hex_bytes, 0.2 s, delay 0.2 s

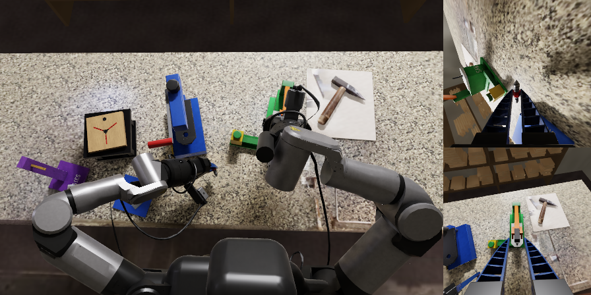R 151 793 319, 14 76 63, 98 0 -21, 31. L -76 1027 228, 59 77 25, -71 64 -31, 15. Camera 1083, -4 96 28, 100 4 0

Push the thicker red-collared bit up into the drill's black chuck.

800800800800800800AF772A7786EF9E16C28B3FFF
